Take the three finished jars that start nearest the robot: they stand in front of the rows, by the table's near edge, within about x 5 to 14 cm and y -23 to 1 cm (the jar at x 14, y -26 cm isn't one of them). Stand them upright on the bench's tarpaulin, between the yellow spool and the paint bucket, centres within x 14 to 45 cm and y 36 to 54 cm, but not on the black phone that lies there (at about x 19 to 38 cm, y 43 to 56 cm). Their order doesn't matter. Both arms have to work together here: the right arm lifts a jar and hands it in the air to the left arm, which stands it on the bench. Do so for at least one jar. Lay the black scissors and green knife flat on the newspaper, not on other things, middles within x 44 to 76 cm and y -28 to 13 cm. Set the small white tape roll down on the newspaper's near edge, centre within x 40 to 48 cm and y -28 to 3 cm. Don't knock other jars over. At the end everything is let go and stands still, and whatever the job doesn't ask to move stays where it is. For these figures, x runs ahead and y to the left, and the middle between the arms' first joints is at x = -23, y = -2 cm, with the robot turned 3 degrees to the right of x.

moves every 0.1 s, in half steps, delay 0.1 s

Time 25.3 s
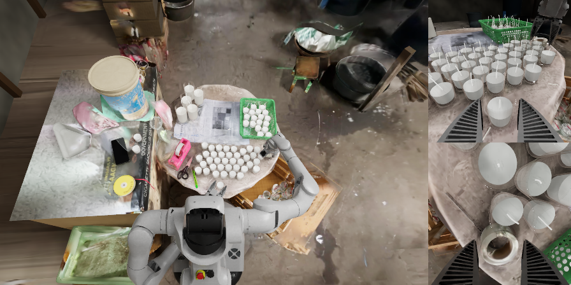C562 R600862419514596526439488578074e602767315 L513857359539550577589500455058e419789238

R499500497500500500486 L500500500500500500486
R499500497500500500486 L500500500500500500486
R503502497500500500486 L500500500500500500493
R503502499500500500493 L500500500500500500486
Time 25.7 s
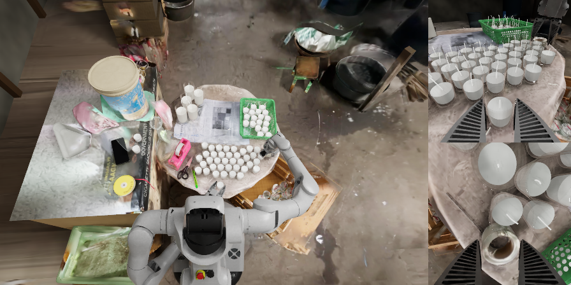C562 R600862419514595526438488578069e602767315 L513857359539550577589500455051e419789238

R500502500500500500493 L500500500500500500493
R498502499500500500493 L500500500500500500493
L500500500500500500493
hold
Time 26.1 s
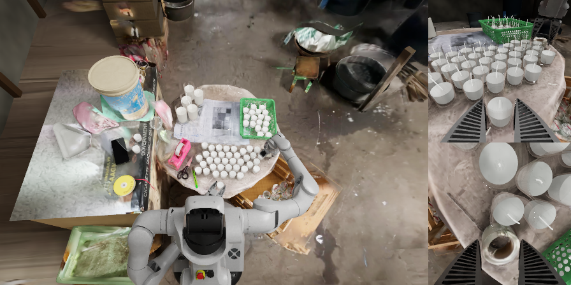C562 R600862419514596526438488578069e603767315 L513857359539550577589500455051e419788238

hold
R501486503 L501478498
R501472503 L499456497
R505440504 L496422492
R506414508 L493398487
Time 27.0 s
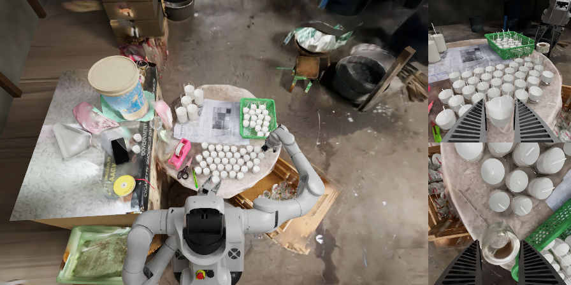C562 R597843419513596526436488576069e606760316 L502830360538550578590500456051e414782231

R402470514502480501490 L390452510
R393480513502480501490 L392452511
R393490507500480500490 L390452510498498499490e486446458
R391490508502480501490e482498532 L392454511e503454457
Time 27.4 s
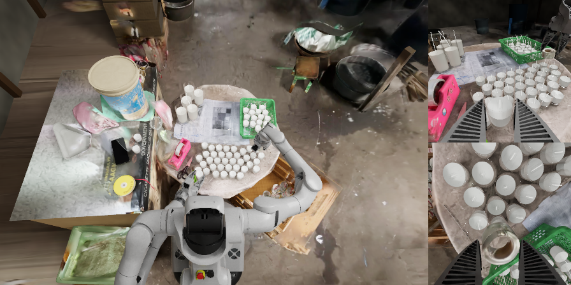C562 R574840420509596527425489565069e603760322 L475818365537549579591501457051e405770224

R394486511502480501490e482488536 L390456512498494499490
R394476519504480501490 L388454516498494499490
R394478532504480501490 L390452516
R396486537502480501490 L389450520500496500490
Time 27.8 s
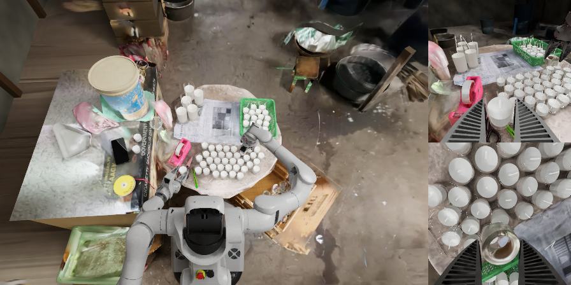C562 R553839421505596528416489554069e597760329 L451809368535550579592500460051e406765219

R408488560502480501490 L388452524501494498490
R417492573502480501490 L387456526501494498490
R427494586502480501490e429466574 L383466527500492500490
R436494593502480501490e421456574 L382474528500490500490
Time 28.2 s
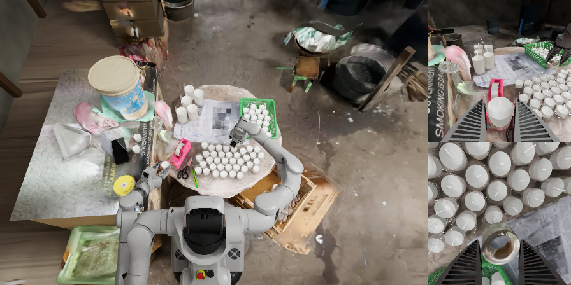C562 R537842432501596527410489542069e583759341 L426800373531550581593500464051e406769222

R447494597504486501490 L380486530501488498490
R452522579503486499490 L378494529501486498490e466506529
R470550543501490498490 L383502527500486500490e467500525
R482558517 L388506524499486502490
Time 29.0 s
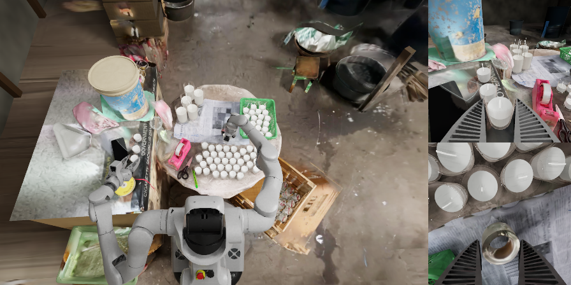C562 R528858449498596530407488534069e561758351 L385802381518549585598500479051e398773231

R499528496 L498540499
R499520496 L497530497
R499512496 L498516499
R499506496 L498508499
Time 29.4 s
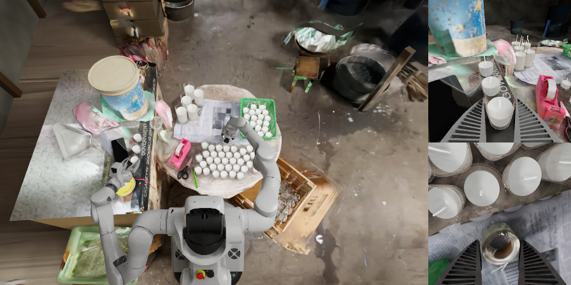C562 R528862449498596529407488534069e559759351 L385808381518549585598500479051e399773231

R501502496 L498504499
R501502496
R501502496
R501502496
R501502496
R501502496
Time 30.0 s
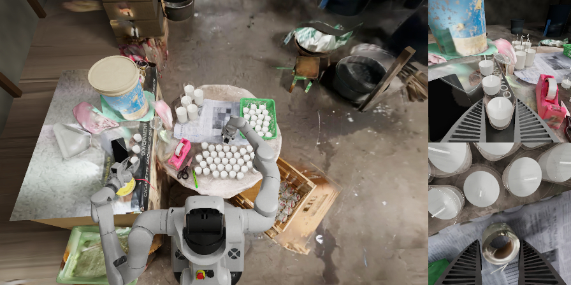C562 R528862449498596529407488533069e559759351 L385808381518550585598500479051e399773231

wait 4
R501502498500500500516 L502500501500500500518
R501502498500500500516 L502500501500500500518
R501502498500500500511 L498484485500500500512
R501498503 L494468471
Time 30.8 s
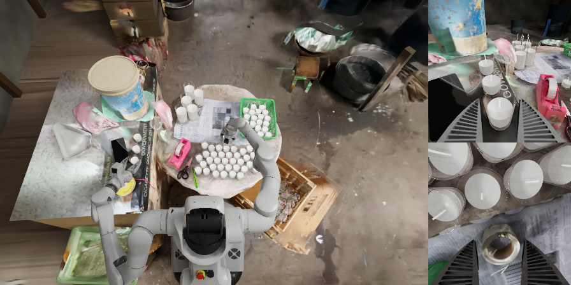C562 R528862448498596529406488533082e559760351 L384807381517549585598501480066e398772230

R501490503 L516452457496510501500
R502482501 L537440449493520502500
R497462501 L579470482490536505500
R497444503 L614506517487550507500
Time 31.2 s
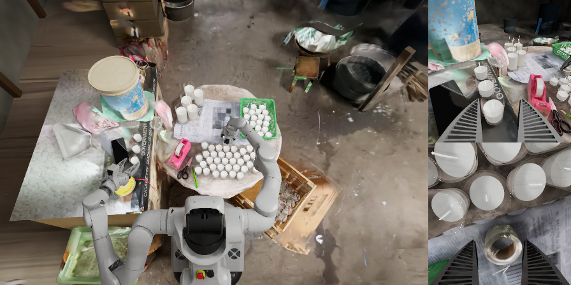C562 R528860447499596528406490532082e562759351 L392798374528553580594502466066e393766230

R501424504 L625516530487554509500
R504414501 L617510534488554511500
R516416495 L616516530489546509500
R527420487 L618522526491538510500
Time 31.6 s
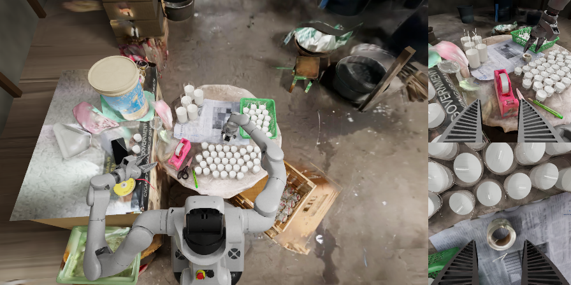C562 R529848445499596528406489532082e569756350 L415802379550561562577501437066e378760242

R544434478 L613538508489518507500
R555444471 L606550497492500506500
R563458465 L599564476492478504500
R565470459e581470460 L588572465495462503500
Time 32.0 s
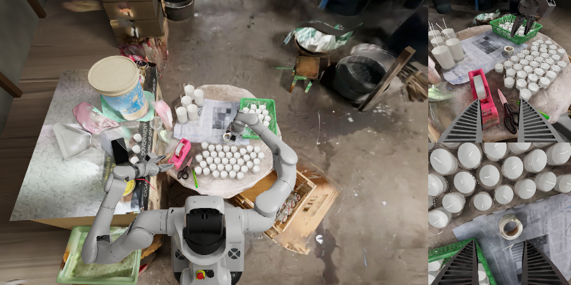C562 R537836439498596529406489532082e583753346 L438813380551568553572500431066e375762255

R566474457e578464459 L583578455496452499500
R566458470 L576580452496446499500
R559464470 L575582448496444499500e629564427
R553470470 L571582447496444499500e623536427
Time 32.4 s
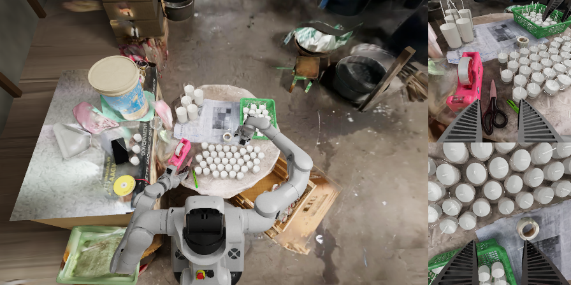C562 R552832428499596529406489533082e598748337 L457832370526570566593500463066e398781244

R541474477 L563582451496446499500e621522435
R531478480 L560582449494450498500e619514447
R519482487e525474480 L540558466496464499500
R511486493e519474487 L525536480496478499500
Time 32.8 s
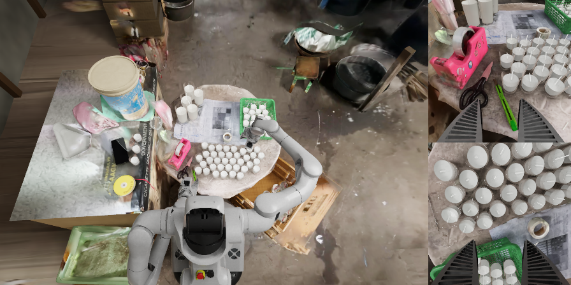C562 R559830423499596528406489533082e604745331 L468845362505571570600500493066e417786235

R503476509 L509518492498490499500
R499484510 L503506499
R496492505
R494494505
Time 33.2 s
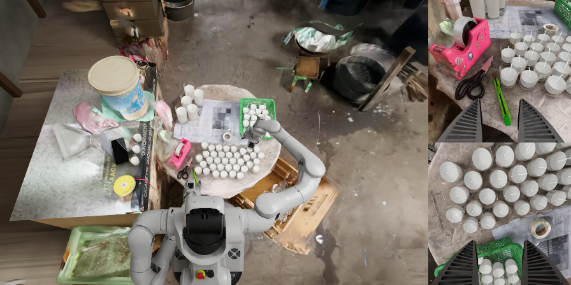C562 R560828423499596529406489533082e605742330 L470849361501572570600500499066e423786233

R494494505
R494494505
R497496503
R497498501
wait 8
L498516512500500500493
L497532524500502500493
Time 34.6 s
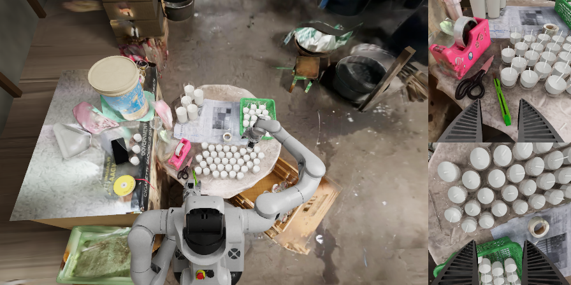C562 R560827423498596529406488533082e605742330 L469850361500572569600500500063e423787235

L500544542501502498486
L499552550501502498488
L500546546503500499494
L503536539
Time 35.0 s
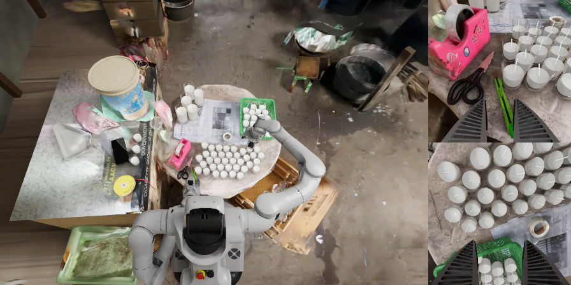C562 R560827423498596529406488533082e605742330 L468859368501572569600500499048e423790239

L506524523
L505514512
L505506506
L503500503
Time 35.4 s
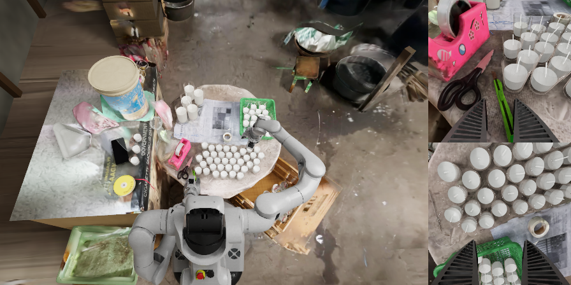C562 R560827423498596529406488533082e605742330 L469864372500572570600500499048e423792243

hold
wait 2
L501498503501500498493
L501498503500500500493
L502498501500500500486
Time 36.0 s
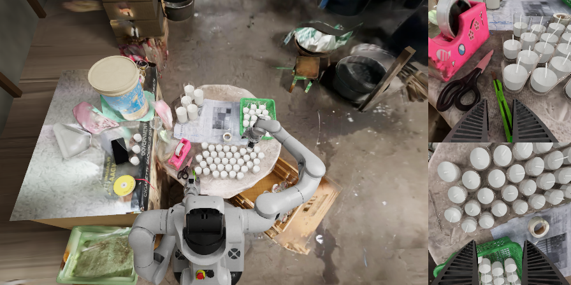C562 R560827423498596529406488533082e605742330 L469864372501572570600500499042e423792243

L503500499498502499486
L503502499498502499486
L497500501500500500486
L498500499500500500487
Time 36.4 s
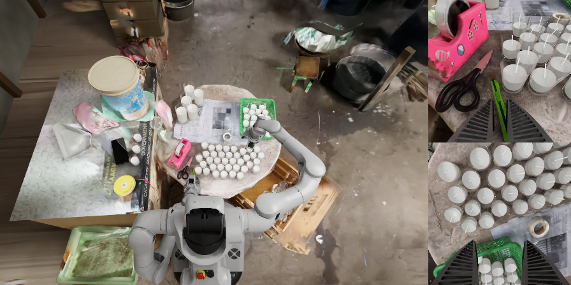C562 R560827423498596529406488533082e605742330 L469864372501572570600500498017e423792243

L498500499500500500490
L498500499500500500490
L500500500500500500494
L500500500500500500494
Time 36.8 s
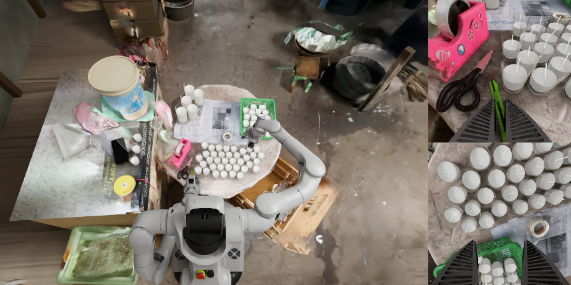C562 R560827423498596529406488533082e605742330 L469864372501572570600500498016e423792243

L500500500500500500494
hold
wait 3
L498478499
L496456501
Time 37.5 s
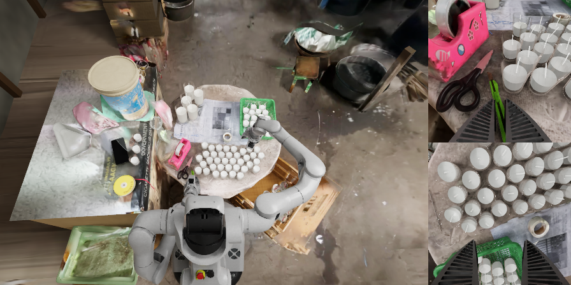C562 R559827423498596529406488533082e605742330 L469862372501572570600500498016e424792243

L491422501
L489398503
L507404538
L528418572
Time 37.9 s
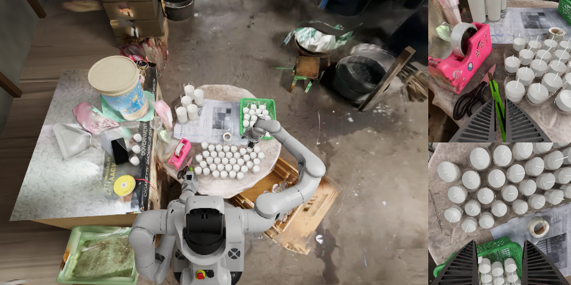C562 R559827423498596529406488533082e605742330 L467846374501572569600501499016e429794249

L552442602
L561466619
L564482625503504499490
L562484626502506501490
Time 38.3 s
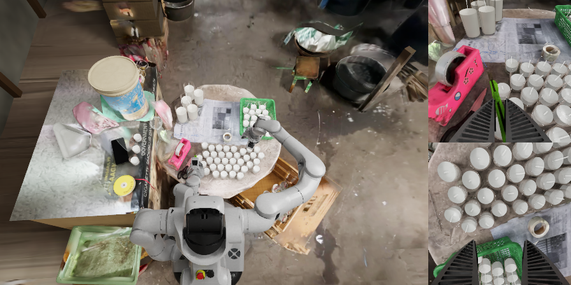C562 R559827423498596529406488533082e605742330 L478839396502572569600499497016e442800271

L555488626502510501490
L555488628502514501490
L553492627502516501490
L553494627500518500490
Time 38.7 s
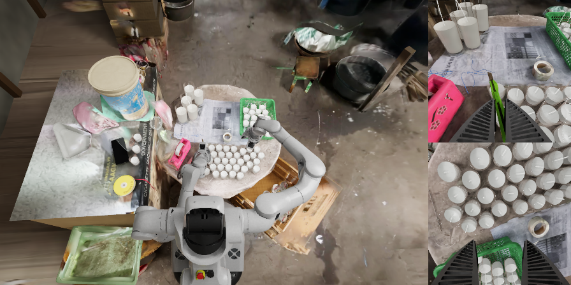C562 R559827423498596529406488533082e605742330 L488839417507572569600500490016e445799294

L548492630502518501490e467456641
L545490633504518501490e461444639
L533492636503516503490
L543492633503518503490
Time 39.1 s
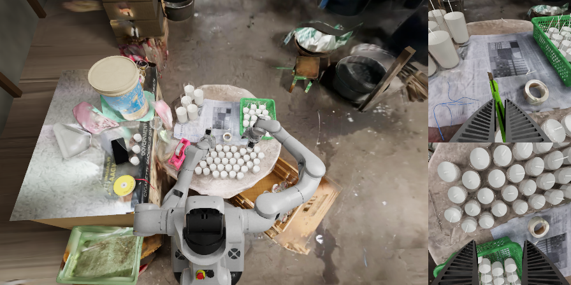C562 R559827423498596529406488533082e605742330 L500840445518573566597499475016e440789322

L535522609503514503490
L521552586504510501490
L506572548
L493576521
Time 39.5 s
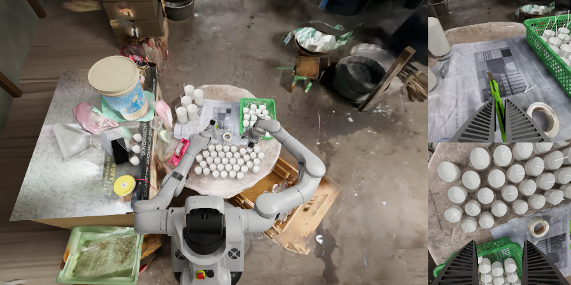C562 R559827423498596529406488533082e605742330 L507848460523572566595499468016e439777337

L496570505
L497558501
L499536502
L502524501
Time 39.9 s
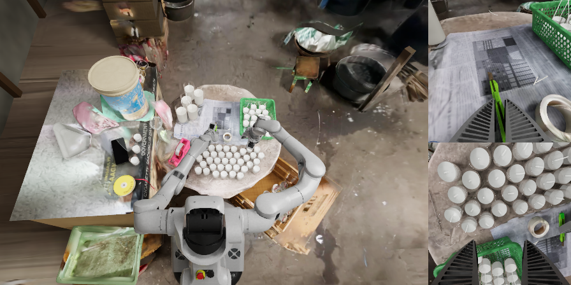C562 R559827423498596529406488533082e605742330 L506861462523572566595499468016e440775339

L503510503
L502502501e500490508
hold
L495500503
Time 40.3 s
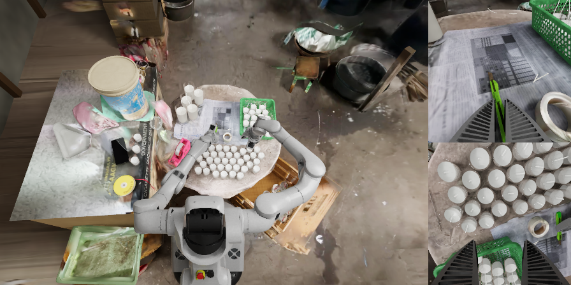C562 R559827423498596529406488533082e605742330 L506864462523571566595499468015e440774340

L496500501
hold
hold
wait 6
L502500501498500499540
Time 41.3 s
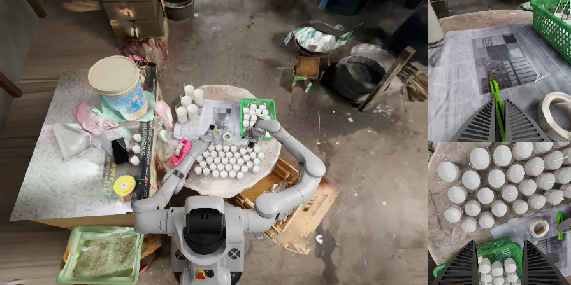C562 R559827423498596529406488533082e605742330 L506863462523571566595500468015e440774340

L502500501498500499540
L499478496500500500540
L497456489500500500520
L489420476500500500510
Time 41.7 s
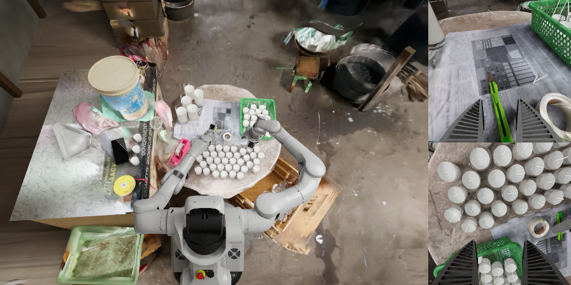C562 R559827423498596529406488533082e605742330 L506860461523572566595500467063e439775339

L482394463
L464410434
L447436406
L435470386
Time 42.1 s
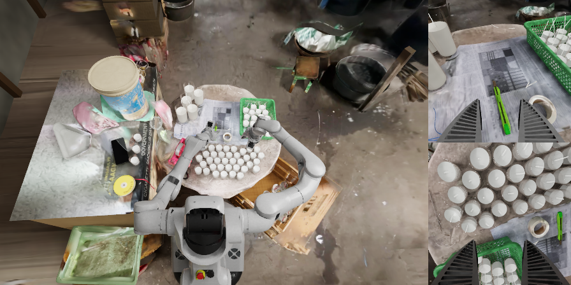C562 R559827423498596529406488533082e605742330 L499839449523571566595500467069e431785328

L432488381
L429498378
L429498378
L420504381
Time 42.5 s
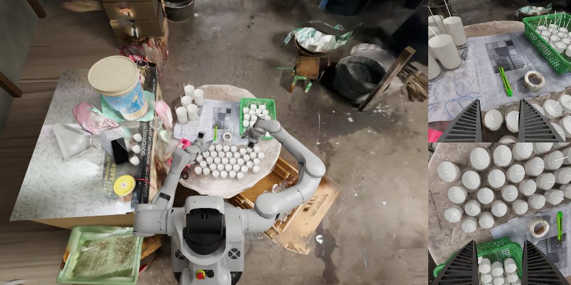C562 R559827423498596529406488533082e605742330 L487835424524571566594499467069e419794308

L412508385501498503500
L416518386504498501500
L423524384504500499500
L418532385505500497500e373428356
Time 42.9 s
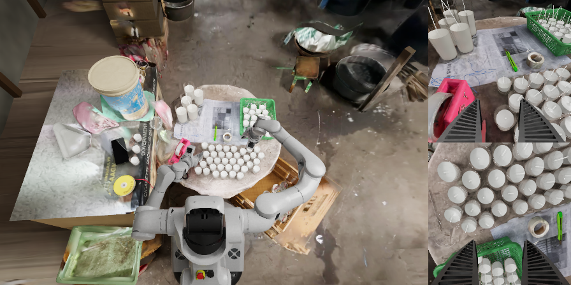C562 R559827423498596529406488533082e605742330 L470836402524569568595500467069e400791284

L416536386507500498500e378400351
L425540391504500499500
L436540394502500501500
L455530421502500501500
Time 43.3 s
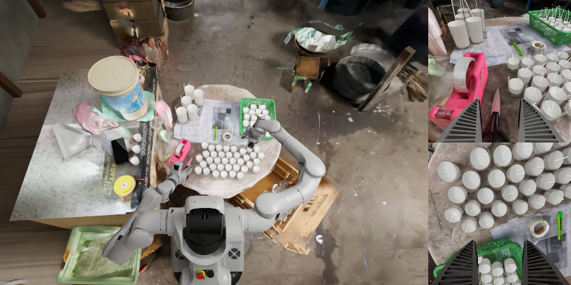C562 R559827423498596529406488533082e605742330 L456841385524565572595500468069e383777261

L472524443
L485512474
L494506494
L495500503
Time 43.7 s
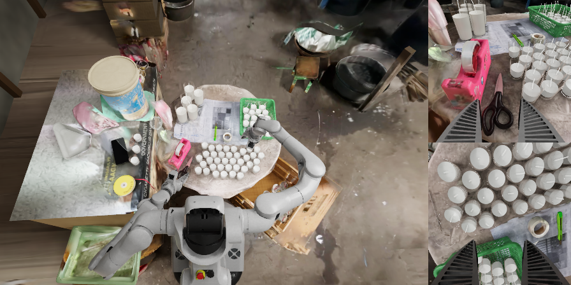C562 R559827423498596529406488533082e605742330 L452844375524565572595500468069e379767250

L494498505
L494498505
L496498507
L496500505
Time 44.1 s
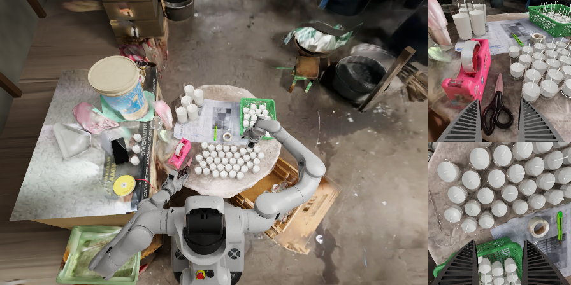C562 R559827423498596529406488533082e605742330 L451844375524565572595500468069e379767250

L497500503
hold
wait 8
L505512512501500498493
L507524525501500498493
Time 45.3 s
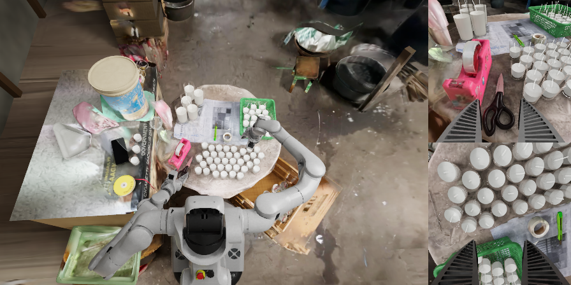C562 R559827423498596529406488533082e605742330 L451845376524564572595500468066e380769252

L514544544500498500486
L518558562502498501486
L513552567502498501486
L510544562503498499489
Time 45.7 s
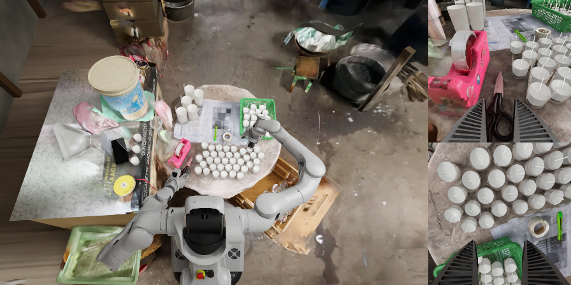C562 R559827423498596529406488533082e605742330 L454857385524565572595500469044e383776260

L511534547503498499494
L510528536
L508518521
L503510509
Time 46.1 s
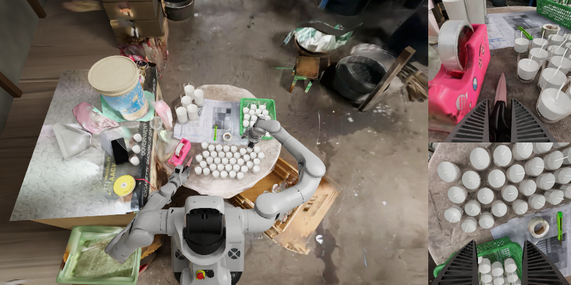C562 R559827423498596529406488533082e605742330 L456863393523564573595500470038e386781266

L504506501
L504504499
L504500499
L504500499
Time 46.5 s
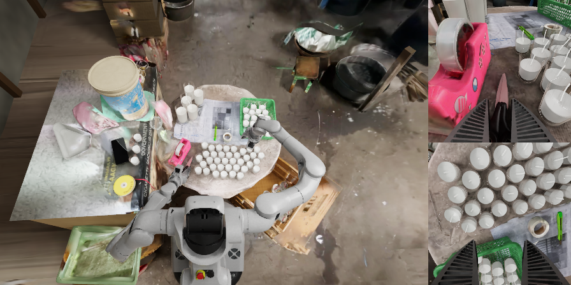C562 R559827423498596529406488533082e605742330 L456864393523564573595500470038e387782267

L505500497
L503502497
L503502497
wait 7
L500500500500500500493
L500500500500500500493
L500500500500500500486
L500500500500500500486
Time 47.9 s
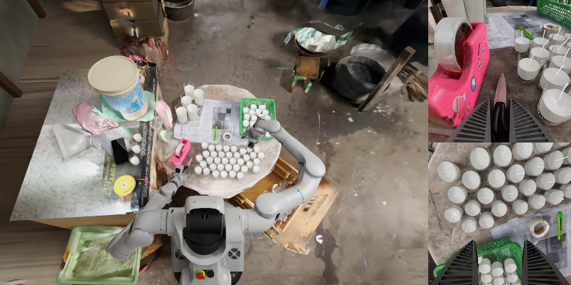C562 R559827423498596529406488533082e605742330 L456864393524564573595500470024e387782267

L499500502500500500486
L500500500500500500493
L500500500500500500493
L500500500500500500493
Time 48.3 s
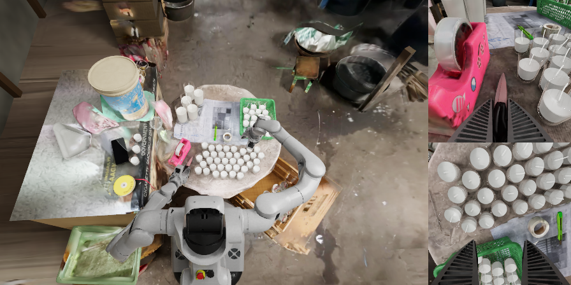C562 R559827423498596529406488533082e605742330 L456864393524564573595500470023e386782267

L501476498
L501454496
L502424494503500499490
L505402491504500499490
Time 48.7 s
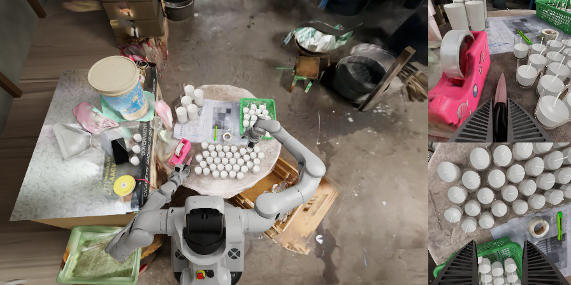C562 R559827423498596529406488533082e605742330 L456857393524563574595499470023e386781266

L531406514504498499490
L556418536504498499490
L575438576504496499490
L584460599504492499490e602578605
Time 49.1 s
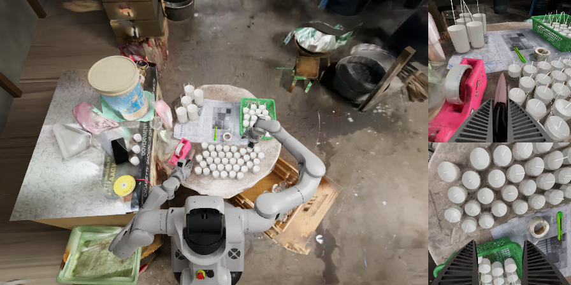C562 R559827423498596529406488533082e605742330 L466840399522562576596500472023e393786273

L571472622503492499490e604562618
L558478631501492498490
L541486638500492500490
L532492640500492500490
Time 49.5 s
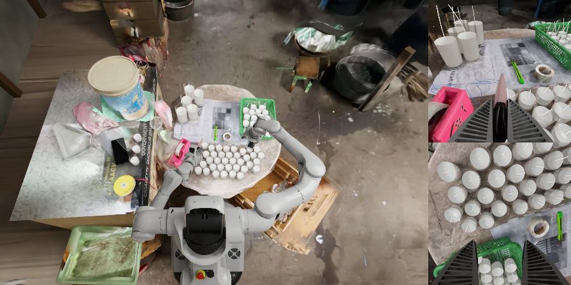C562 R559827423498596529406488533082e605742330 L479838423518562576597500477023e410795296

L526494640500494500490
L528492640500494500490
L527490642498492499490
L530490639498494499490
